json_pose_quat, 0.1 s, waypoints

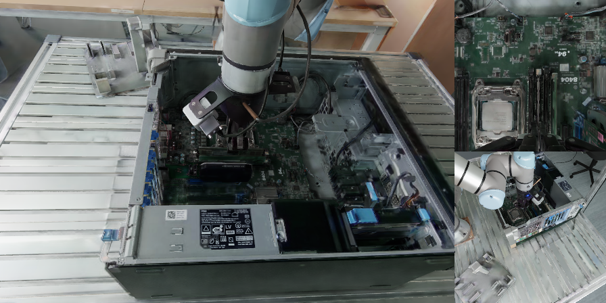R 395 -52 56, -3 -1 -100, 100 -1 -3, 1. Camera 753 -122 494, -62 10 -78, 6 99 8
{"arm": {"position": [0.395, -0.052, 0.056], "rotation": [0.004, -0.711, -0.703, 0.013], "gripper": 0.001}}

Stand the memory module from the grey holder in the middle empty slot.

{"arm": {"position": [0.396, -0.053, 0.055], "rotation": [0.008, -0.711, -0.703, 0.009], "gripper": 0.000}}
